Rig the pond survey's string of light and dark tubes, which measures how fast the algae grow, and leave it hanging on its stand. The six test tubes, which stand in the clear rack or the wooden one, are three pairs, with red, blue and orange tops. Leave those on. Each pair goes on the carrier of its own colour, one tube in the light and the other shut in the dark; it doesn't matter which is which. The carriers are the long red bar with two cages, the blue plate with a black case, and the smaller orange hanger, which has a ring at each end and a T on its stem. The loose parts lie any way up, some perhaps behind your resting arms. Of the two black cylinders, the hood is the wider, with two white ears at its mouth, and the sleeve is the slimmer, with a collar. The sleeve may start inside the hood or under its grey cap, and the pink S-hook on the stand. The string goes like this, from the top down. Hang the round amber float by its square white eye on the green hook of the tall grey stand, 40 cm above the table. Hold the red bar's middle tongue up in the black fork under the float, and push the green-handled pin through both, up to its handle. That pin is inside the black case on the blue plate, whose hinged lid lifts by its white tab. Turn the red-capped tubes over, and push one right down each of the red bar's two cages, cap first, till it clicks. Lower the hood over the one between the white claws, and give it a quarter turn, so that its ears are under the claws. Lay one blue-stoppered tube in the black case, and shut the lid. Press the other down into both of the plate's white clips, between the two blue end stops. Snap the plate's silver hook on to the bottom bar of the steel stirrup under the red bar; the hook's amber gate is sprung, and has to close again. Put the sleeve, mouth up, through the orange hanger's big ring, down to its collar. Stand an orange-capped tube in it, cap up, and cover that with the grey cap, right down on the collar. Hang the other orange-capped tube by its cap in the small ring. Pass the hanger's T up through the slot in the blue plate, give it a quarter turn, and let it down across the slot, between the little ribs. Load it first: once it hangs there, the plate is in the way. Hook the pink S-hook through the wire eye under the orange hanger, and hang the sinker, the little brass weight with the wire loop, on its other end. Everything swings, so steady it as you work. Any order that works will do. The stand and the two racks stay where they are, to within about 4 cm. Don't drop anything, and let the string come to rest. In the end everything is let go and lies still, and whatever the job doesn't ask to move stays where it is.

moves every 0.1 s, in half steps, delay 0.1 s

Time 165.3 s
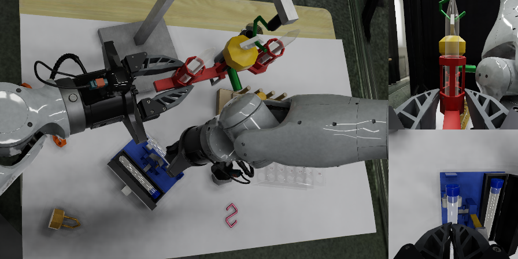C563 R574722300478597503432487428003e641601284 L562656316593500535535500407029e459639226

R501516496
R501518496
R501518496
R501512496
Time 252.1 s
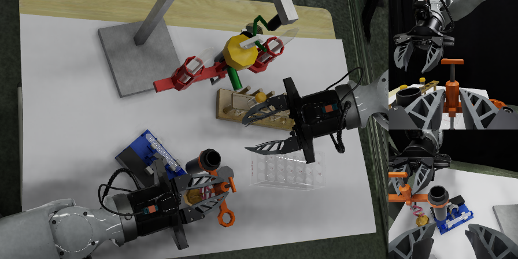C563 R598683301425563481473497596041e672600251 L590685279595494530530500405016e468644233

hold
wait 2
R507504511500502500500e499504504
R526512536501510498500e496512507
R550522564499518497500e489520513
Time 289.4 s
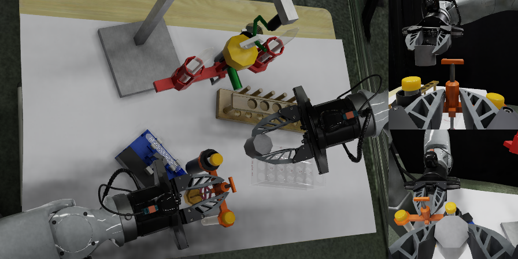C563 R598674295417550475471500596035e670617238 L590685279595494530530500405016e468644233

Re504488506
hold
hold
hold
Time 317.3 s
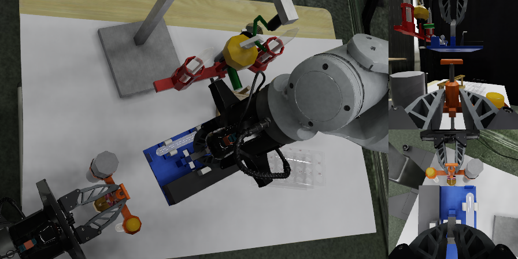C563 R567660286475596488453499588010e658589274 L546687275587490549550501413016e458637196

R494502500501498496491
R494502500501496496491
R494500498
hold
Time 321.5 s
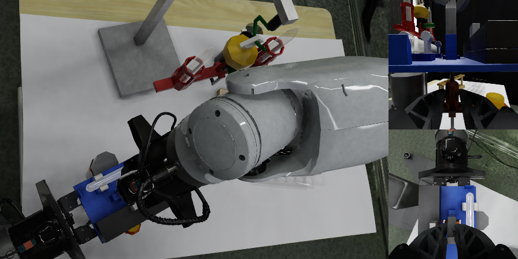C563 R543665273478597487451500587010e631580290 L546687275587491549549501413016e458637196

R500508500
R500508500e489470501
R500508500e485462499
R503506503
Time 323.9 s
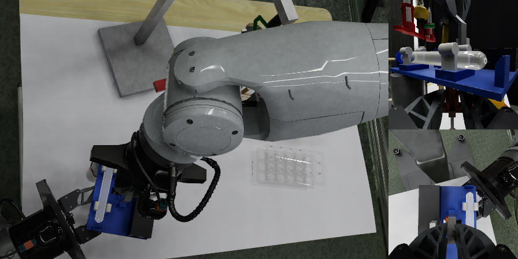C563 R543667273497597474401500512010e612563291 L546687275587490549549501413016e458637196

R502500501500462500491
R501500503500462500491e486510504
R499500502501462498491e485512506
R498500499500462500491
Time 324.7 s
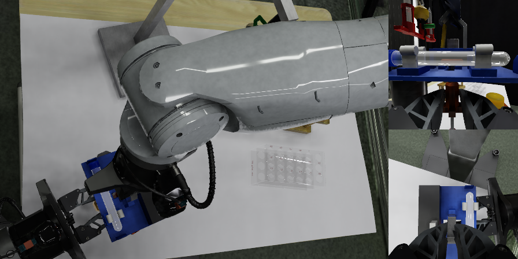C563 R544667273512597477410500456010e605565291 L546687275587490549550501413016e458637196

R498500499500494500491
R500496500
R500492500
R500492500
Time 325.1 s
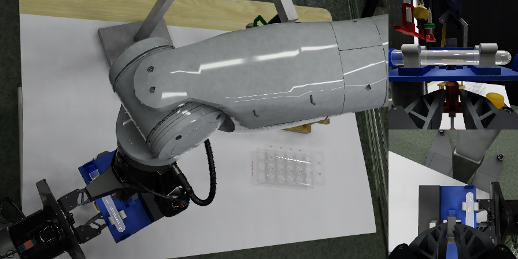C563 R543667273513596477413500451010e604565291 L546687275587490549550501413016e458637196

R500496500
hold
hold
L500500500501500503514
L500500500501500503514
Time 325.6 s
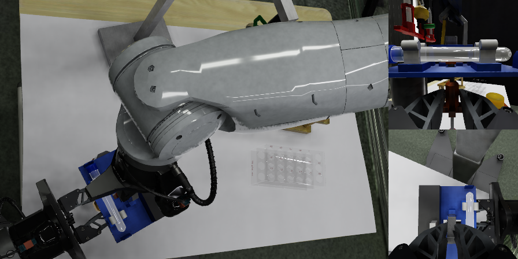C563 R543666273513597477413500451010e604564291 L546687275587490549550502413017e458637196

L498500499500500500511
L496506499
L498506499
L498506499
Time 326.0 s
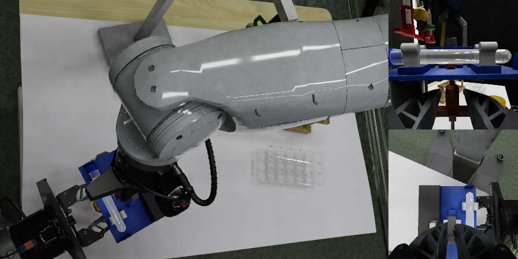C563 R543666273513597477413500451010e604564291 L546686275586490549550502413028e458637196

L498504499
L477506488
L461508478
L456514474
L474510485
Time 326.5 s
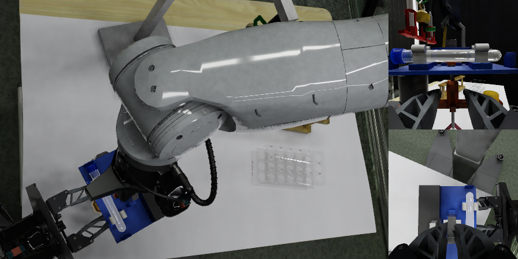C563 R543666273513597477413500451010e604564291 L542687273586489549550502413028e456634195

L468488483e488476479
L455464476e474456472
L467476485
L490496492
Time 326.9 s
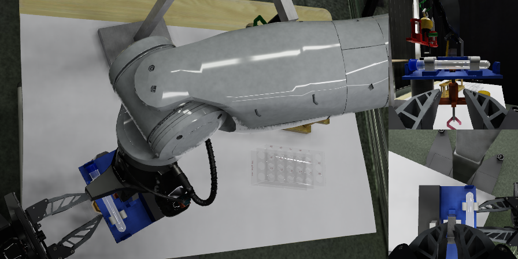C563 R543666273513597477413500451010e604564291 L535683269586490549550502413028e453629193

L499502497
hold
hold
L498504499
L498504499
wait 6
R513494511501514498491e516488497
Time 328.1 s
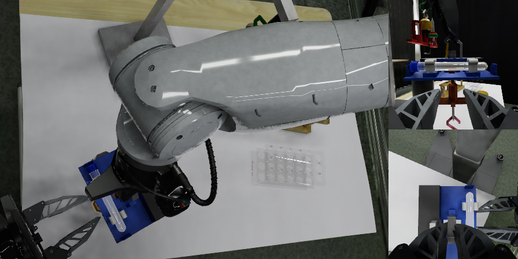C563 R543666273513597477413500451010e604564291 L534683268587490549550502413028e452628192

R545476534503552497491e558462486
R576456562505590498491e604436468
R589442573504610499491e628428448
R579442561504602501491e617440441
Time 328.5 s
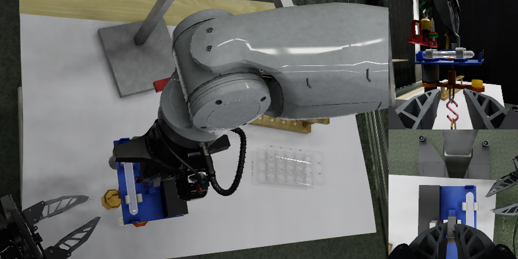C563 R553660279503596474400502495010e617557287 L534683268587490549550502413028e452628192

R554458540501568503491e581464454
R524480517501526503491e535484478
R506494506
hold
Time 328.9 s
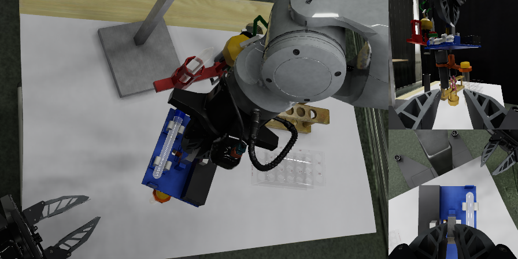C563 R562654286492597475406501534010e631550280 L534683268587490549550502413028e452628192

hold
hold
R489502502499506502491e497502503
R463508502498524506491e490508509
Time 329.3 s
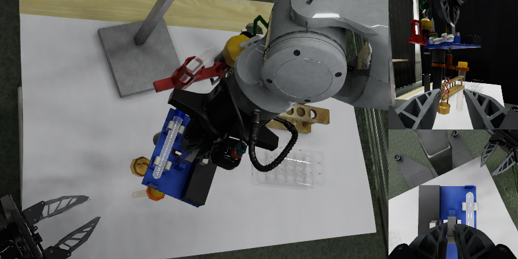C563 R562653286491597476406500535010e631550280 L534683268587490549550502413028e452628192

R435516505494542511491e482516517
R420522513494556511491e475522523
R421528526496566507491e470528526
R434534532497568501491e469532528
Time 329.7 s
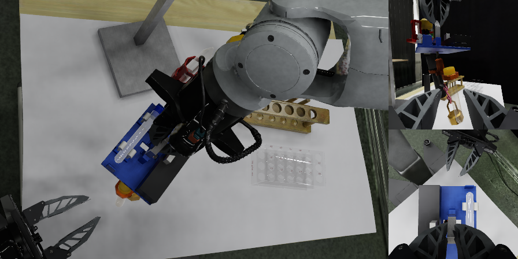C563 R549657288477595479424496565010e627553283 L534683268587490549550502413028e452628192

R457540534498564493491e470534526
R476542526498554489491e471532522
R490536516498540489491e477526518
R498522506499522491491e486518510
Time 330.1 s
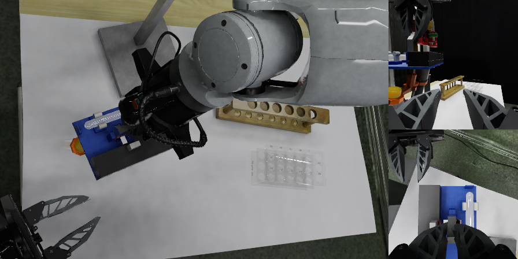C563 R541664295474596489459499591010e622559288 L534683268587490549550502413028e452628192

R498508499499508496491e494508504
R496502499
hold
hold
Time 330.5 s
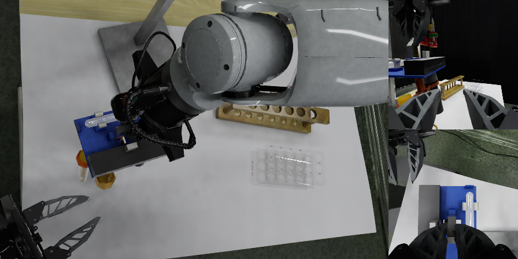C563 R541666295477597490466501594010e621561289 L534683268587490549550502413028e452628192

hold
hold
hold
hold
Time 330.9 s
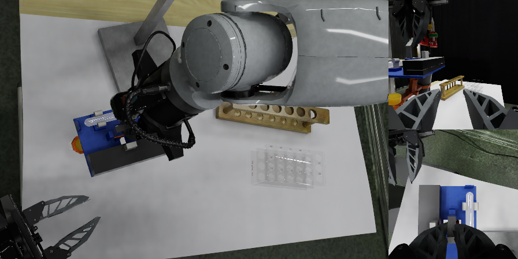C563 R541666296476597491466501594010e621561289 L534683268587490549550502413028e452628192

hold
hold
hold
hold
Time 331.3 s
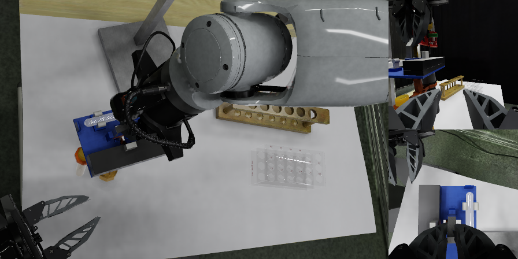C563 R541666296476597491466501594010e620561289 L534683268587490549550502413028e452628192

hold
hold
hold
hold
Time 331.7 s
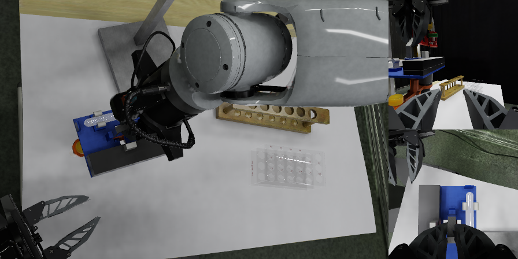C563 R541666296476597491466501594010e620561289 L534683268587490549550502413028e452628192

hold
hold
hold
hold
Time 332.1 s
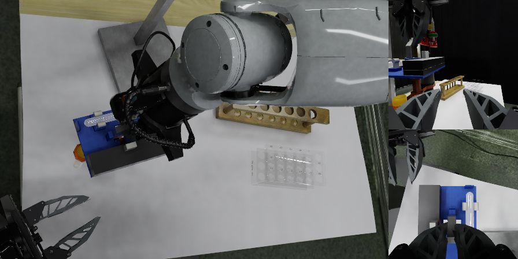C563 R541666296476597491466501594010e620561289 L534683268587490549550502413028e452628192

hold
hold
hold
hold
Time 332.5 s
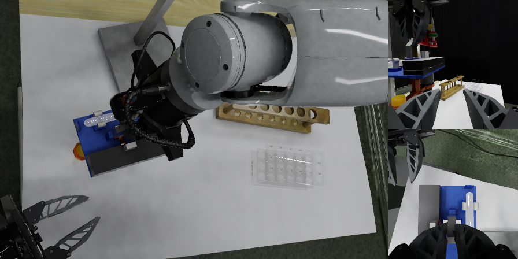C563 R541666296476597491466501594010e620561289 L534683268587490549550502413028e452628192

hold
L499496504487498489500
L496494505473496480500
L499496504469498479500
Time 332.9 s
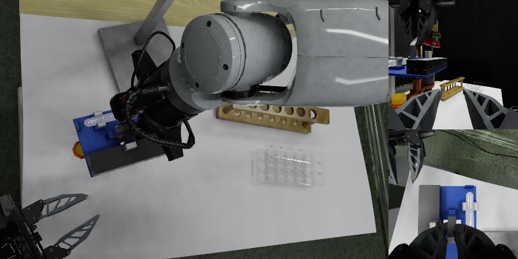C563 R541666296476597491466501594010e620561289 L533682269585489551551493414028e452628192

L499494504470498477500e505502491
L498492506470496475505e510504484
L496490507470494475505
L498492506470494477505
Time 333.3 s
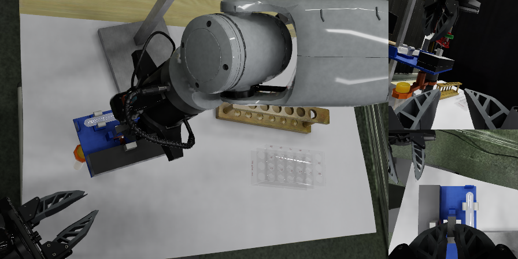C563 R541666296476597491466501594010e620561289 L533681271582487556550466420031e452628192

L499492504470496477500
L499492504470496477500
L498492506468496476500
L499492504469496474500
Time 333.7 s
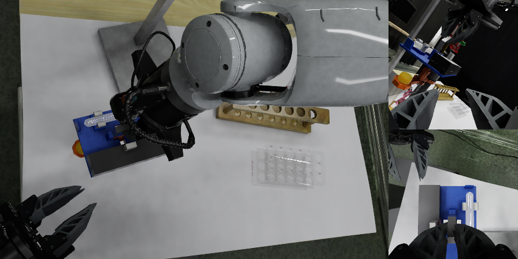C563 R541666296476597491466501594010e620561289 L531680273577487563545441433034e451626191

L499492504470496475500
L499494504470496477507
L499492504468496476507
L499492504468496476505
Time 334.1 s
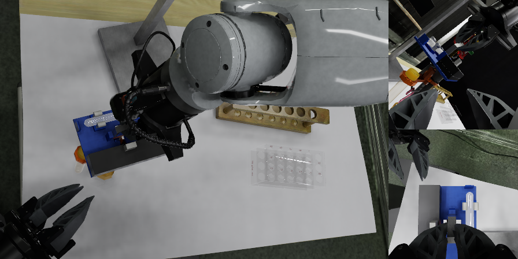C563 R541666296476597491466501594010e620561289 L531679274572489568534420451038e451625190

L498492506470496477500
L498492506470494477500
L498492506470494477500
L499492504470496477500
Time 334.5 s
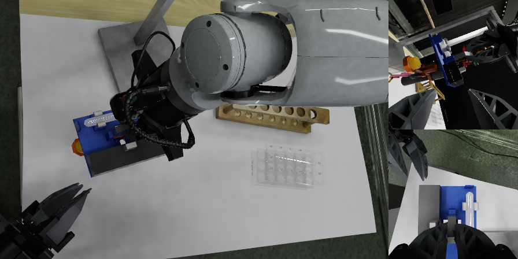C563 R541666296476597491466501594010e620561289 L530678275568493573520406472041e449622190

L496492505470496477500
L497492508470496477500
L498492506468496476500
L499494504482498485500
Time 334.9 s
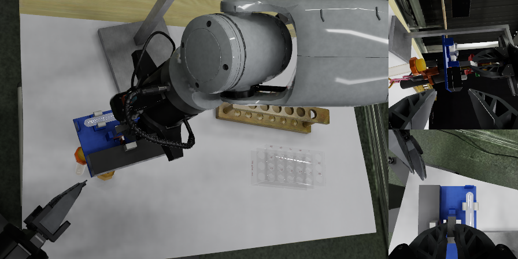C563 R541666296476597491466501594010e620561289 L529676277564499577504400495041e447619190

hold
hold
hold
hold
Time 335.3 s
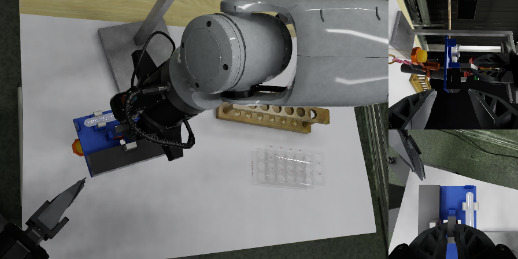C563 R541666296476597491466501594010e620561289 L529676277564500577500400500041e446618190

hold
hold
hold
hold
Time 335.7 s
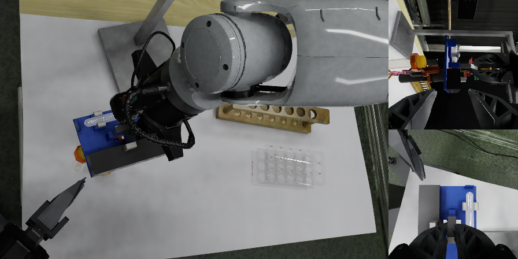C563 R541666296476597491466501594010e620561289 L529676277564500577500400500041e446618190

hold
hold
hold
hold
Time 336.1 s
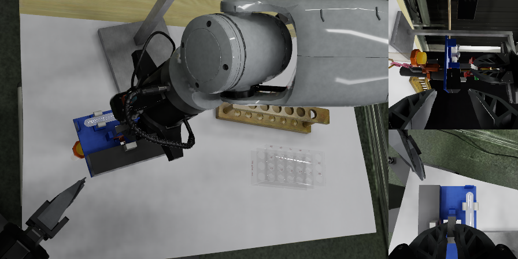C563 R541666296476597491466501594010e620561289 L529676277564500577500400500041e446618190

hold
hold
hold
hold
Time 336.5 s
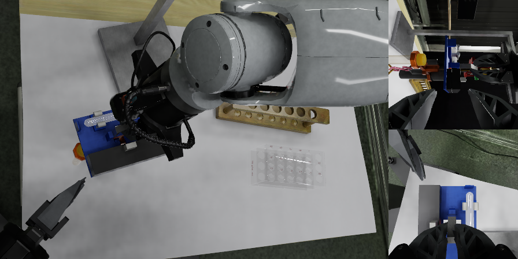C563 R541666296476597491466501594010e620561289 L529676277564500577500400500041e446618190

hold
hold
hold
hold
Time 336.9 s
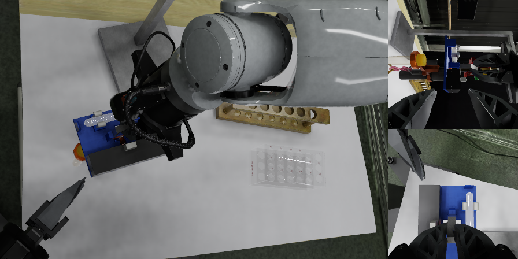C563 R541666296476597491466501594010e620561289 L529676277564500577500400500041e446618190

hold
hold
hold
hold
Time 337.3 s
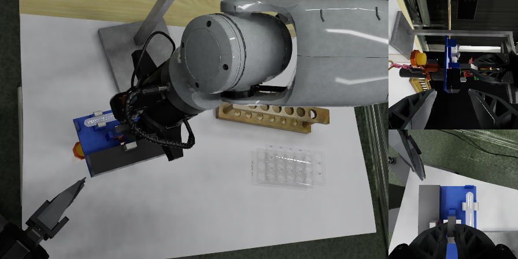C563 R541666296476597491466501594010e620561289 L529676277564500577500400500041e446618190

hold
hold
hold
hold
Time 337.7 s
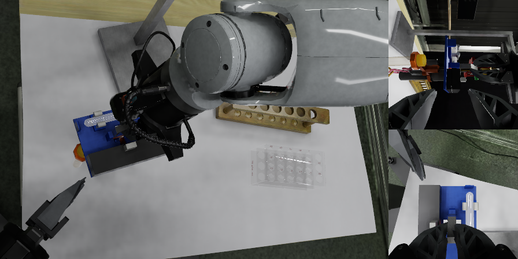C563 R541666296476597491466501594010e620561289 L529676277564500577500400500041e446618190

hold
hold
hold
hold
